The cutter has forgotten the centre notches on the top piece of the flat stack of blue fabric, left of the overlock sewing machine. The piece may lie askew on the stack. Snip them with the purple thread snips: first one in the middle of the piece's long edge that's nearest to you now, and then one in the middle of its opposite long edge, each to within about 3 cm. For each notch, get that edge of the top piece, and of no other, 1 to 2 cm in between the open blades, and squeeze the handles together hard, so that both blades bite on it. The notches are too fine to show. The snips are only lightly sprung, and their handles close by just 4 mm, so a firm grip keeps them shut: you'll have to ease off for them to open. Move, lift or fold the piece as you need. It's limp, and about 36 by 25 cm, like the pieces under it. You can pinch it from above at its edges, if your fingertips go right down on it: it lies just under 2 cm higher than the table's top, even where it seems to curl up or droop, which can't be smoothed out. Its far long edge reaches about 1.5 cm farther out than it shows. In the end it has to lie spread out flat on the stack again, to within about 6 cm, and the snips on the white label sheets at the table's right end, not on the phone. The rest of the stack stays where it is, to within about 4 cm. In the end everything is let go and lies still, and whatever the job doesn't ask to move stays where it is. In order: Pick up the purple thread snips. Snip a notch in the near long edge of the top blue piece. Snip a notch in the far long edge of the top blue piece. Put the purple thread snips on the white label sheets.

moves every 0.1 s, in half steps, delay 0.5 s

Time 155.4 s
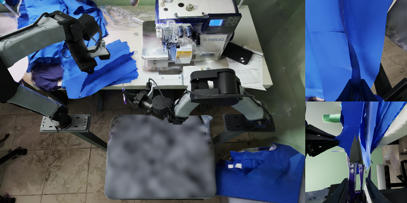C567 R470673334414506550506600499019 L430662357498600498554499416009

R561500492520478473490 L472482558
R561496492522478476490 L470488558504500498493
R569500493522476472490 L467494562502500498493
R563502493520478473490 L468498558
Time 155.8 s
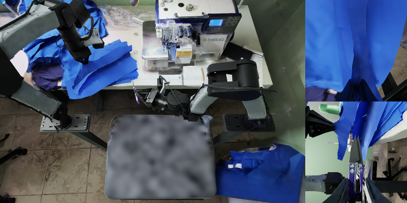C567 R482669333411511544517598511019 L425657365499600498558499418009

R563496493522478476490 L470508556502500498493
R567498491524476474490 L470514558504500498493
R563502493522478476490 L472514556
R563496493522476478490 L472526558504498498493
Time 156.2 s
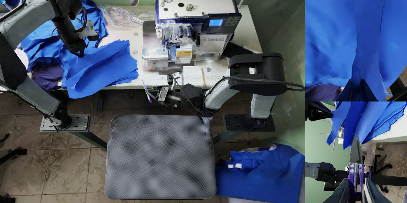C567 R493668333410518539528594521019 L420656373499600498560500420009

R567500493522476474490 L472534558
R565500493520476475490 L474534554504498498493
R562496497522476480490 L474542548
R566502499522476478490 L479550547506500498493
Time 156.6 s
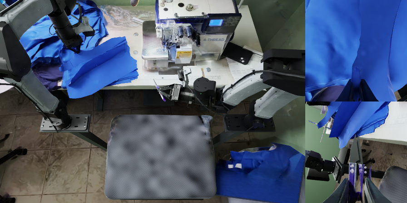C567 R506666334410528534539586533019 L414659380499600497563498422009

R568506499520476477490 L479554543
R566504503520474479490 L482556523498500500493
R568506505517474481490 L483556511
R570508505517474481490 L485554507
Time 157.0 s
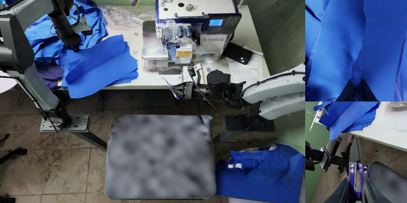C567 R518665335412536531547576544019 L410666387499600497565498424009

R568506503517472483490 L490544503
R566504505517470483490 L492538497
R564498509519468485490 L494532496
R536482507519470493490 L494526496
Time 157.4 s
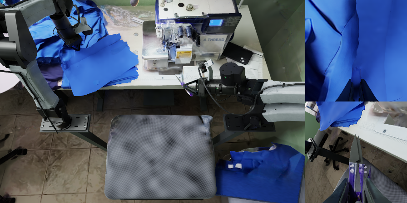C567 R534665338416546529554564554019 L407675394499600500567501426009

R531468510522468496490 L494520496
R543472513521468493490 L494516498
R559478522523470492490 L496514498
R535474519524470498490 L494514498
